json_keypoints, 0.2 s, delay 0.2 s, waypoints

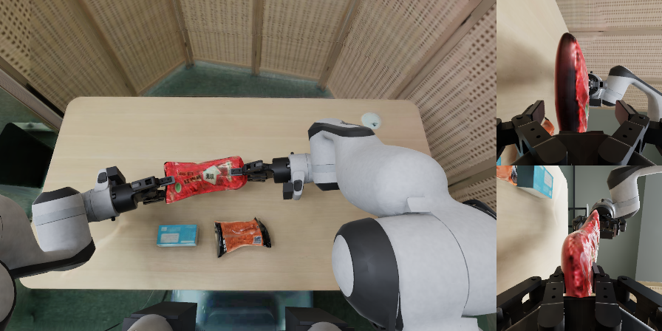R 468 22 149, -9 99 -11, -2 11 99, 25. L 419 198 170, 35 -93 -15, 5 -14 99, 85. Camera 206 -20 903, 36 1 -93, 4 -100 0
{"right": {"points": [478.6, -96.5, 162.4, 468.3, 19.9, 126.9, 467.6, 24.7, 172.0]}, "left": {"points": [376.7, 308.6, 188.1, 421.0, 190.2, 222.1, 416.0, 204.8, 118.7]}}

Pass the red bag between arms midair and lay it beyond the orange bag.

{"right": {"points": [462.8, -136.9, 162.3, 452.4, -19.0, 139.7, 452.2, -16.9, 159.8]}, "left": {"points": [353.5, 370.9, 205.6, 395.9, 252.1, 240.7, 391.0, 265.9, 136.9]}}
